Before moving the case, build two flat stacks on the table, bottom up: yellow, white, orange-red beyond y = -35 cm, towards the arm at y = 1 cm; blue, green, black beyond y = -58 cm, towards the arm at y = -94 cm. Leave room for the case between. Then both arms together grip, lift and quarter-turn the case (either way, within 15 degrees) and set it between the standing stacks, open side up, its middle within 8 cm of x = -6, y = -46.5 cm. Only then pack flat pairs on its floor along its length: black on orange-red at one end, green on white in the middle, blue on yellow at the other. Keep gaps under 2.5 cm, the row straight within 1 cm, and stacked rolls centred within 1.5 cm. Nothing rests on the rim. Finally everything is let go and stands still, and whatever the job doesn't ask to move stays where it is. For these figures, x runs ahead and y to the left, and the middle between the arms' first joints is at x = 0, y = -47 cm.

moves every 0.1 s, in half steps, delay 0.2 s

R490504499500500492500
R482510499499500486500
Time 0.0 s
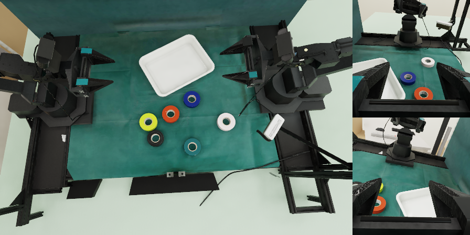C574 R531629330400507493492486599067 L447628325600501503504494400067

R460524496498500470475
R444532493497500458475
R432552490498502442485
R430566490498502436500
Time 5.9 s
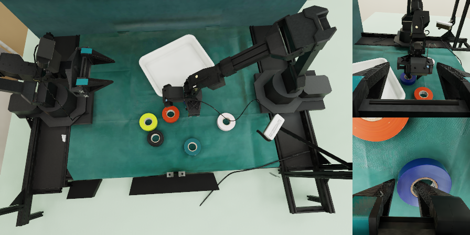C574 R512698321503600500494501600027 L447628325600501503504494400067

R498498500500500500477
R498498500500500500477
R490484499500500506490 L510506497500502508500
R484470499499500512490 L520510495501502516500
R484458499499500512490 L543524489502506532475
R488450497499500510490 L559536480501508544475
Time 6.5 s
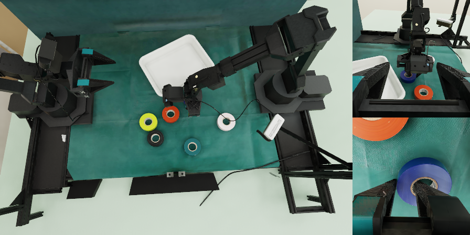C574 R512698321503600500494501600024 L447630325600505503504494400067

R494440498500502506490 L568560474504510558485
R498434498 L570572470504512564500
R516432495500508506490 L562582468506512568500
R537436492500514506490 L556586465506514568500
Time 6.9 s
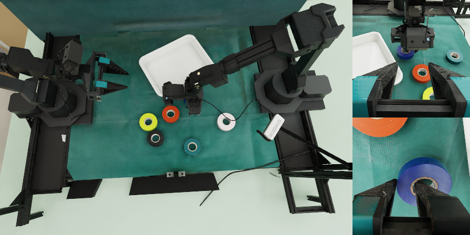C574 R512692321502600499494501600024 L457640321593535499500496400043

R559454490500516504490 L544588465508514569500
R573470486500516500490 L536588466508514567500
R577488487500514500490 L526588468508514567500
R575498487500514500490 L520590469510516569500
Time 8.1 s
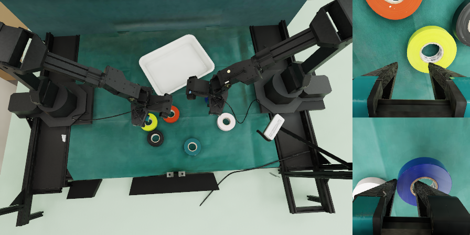C574 R533687319501600499513500599024 L465690309505600499481500402043

R504498498 L510480497
R504498498 L510480497500502494500
R502500498 L508482496
L506482498
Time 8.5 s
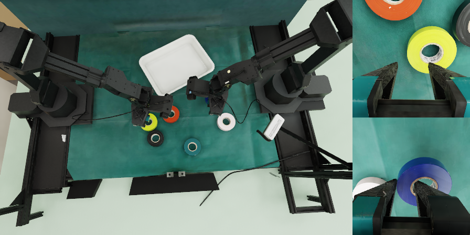C574 R534687319501600499513500599024 L465690309504600499481500402043

L504486498
L504488498
L502494498
hold
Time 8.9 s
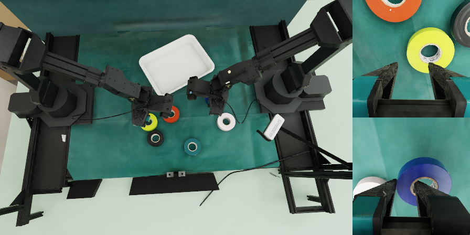C574 R534687319501600499513501599024 L466688309506600499480500402043

hold
hold
R502518498 L502516498
R502532498500502500490 L504528498
R504542498 L504538496
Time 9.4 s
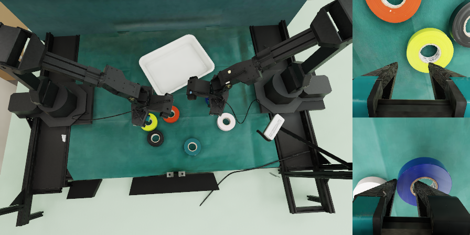C574 R534687319501600499513501599024 L466688309507600499480500402043

R504534500 L498538500
R504530500 L494538500502498508500
R504528500 L492540502502498508500
R504528502 L492540502502498508500
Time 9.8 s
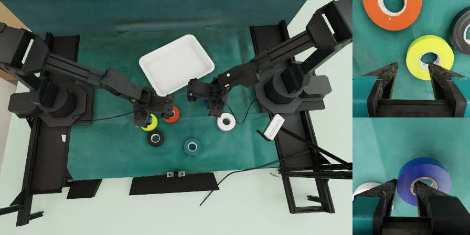C574 R534691318499600499514501599024 L468690308509600499479500402043

R506526502 L492534500500498508500
R504526502 L492532500500498508500
R504526502 L492534502500498508500
R504526502 L496534502502498506500
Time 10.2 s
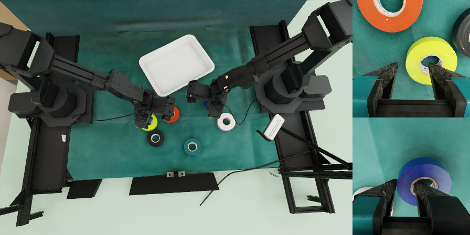C574 R534694318499600499514501599024 L468694308507600499479500402043

R504520502 L496528502
R504514502 L496520502
R506510502 L496516502
R506508502 L496514500
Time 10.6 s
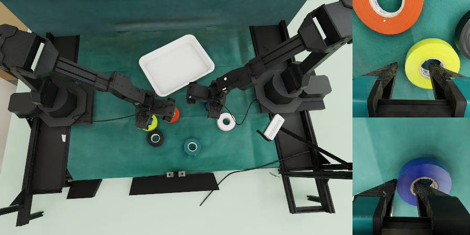C574 R533697318499600499514501599024 L468697308505600499479500402043

R506508502 L496514500
R502506502 L496512500
R502504502 L496506500
L498504500
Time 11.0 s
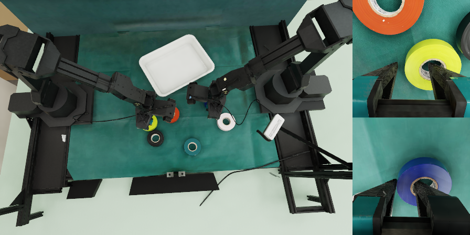C574 R534698318500600499514501599024 L467698308504600499480500402043

hold
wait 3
R500500500500500500520 L498500500498500500460
R500500500500500500520 L498500502500500500460
R500500500500500500516 L498500502500500500472
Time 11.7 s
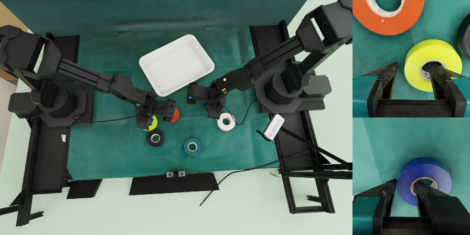C574 R534698318501600499514501599025 L467698308504600499480500402036

L498500502500500500477
L498500502500500500477
L498500502500500500477
L504476500500500502490
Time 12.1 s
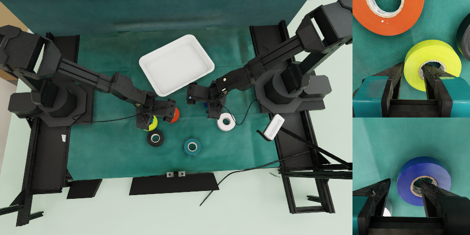C574 R534698318501600499514501599042 L467698308504600499480500402025

L510452501
R494478498498500502500 L508422500
R490456497498500504500 L510396501498500496490
R479424483498490506500 L469402510498500496490
R466402468500478508500 L429418522500498498490
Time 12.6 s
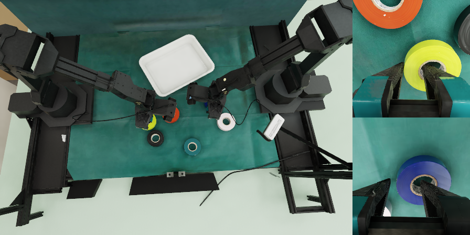C574 R535698318501600499514500599042 L466695308500600500480500402025

R442410428499462510500 L402462530
R424424395497448512500 L394500534500496500490
R414454374497442510500 L424526525
R412478368498442508500 L455534515
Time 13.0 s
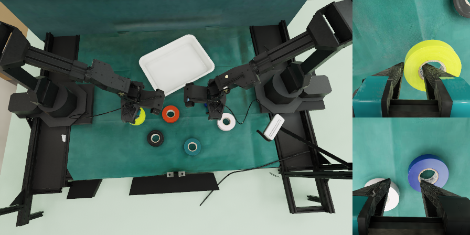C574 R531685314500600499504501600042 L457682311500600500481500402025

R416508373500444504500 L484522507
R419526379500446502500 L496508504
R439536410500458502500
R458534439498470502500
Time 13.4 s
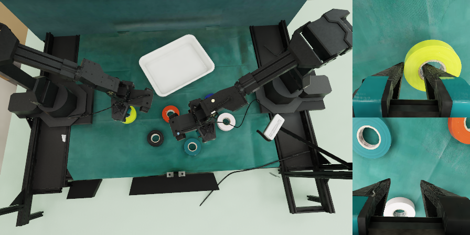C574 R516683291498600498464501593042 L446687314500600500482500402025

R474516468498486504500
R481498483498496504500 L502498504
R487488489
R491488491
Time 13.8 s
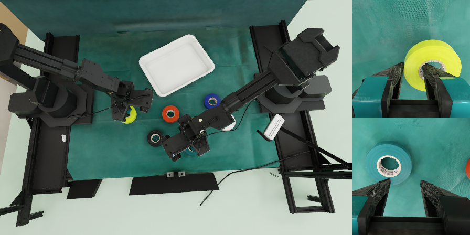C574 R511690282500600499450501586042 L446687314500600500482500402025

R493486492
R491486491
R493488492
R494490494
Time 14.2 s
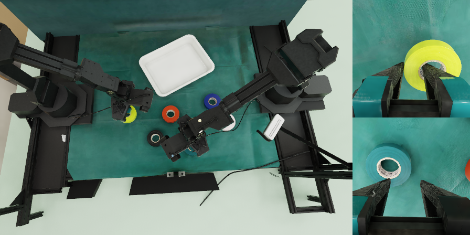C574 R510689282499600499449501586042 L447687314500600500482500402025

R498492496
R498494498
R498496500
R498496500
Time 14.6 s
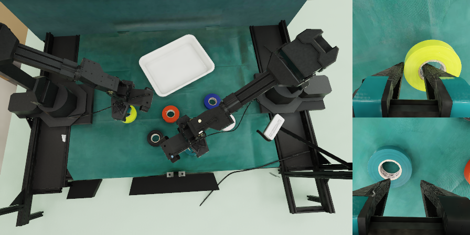C574 R509689281498600498449501586042 L447687314501600499482500402025

R498496500
R498496500
R498496500
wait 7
R500514498 L500518500
R498526496 L500532498
R496532498 L500540498
R502532500 L498534498
R504538502 L496530498
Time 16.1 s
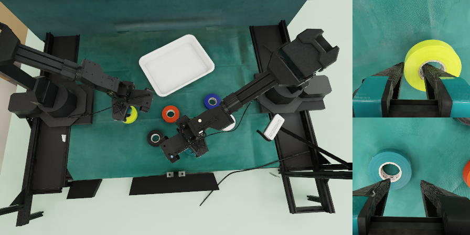C574 R508688280496600497449501586042 L447689314502600499482500402025

R506540502502500494500 L496530500
R508542504504500492500 L496530500
R510540505504500492500 L496526500
R508538504504498492500 L496524500
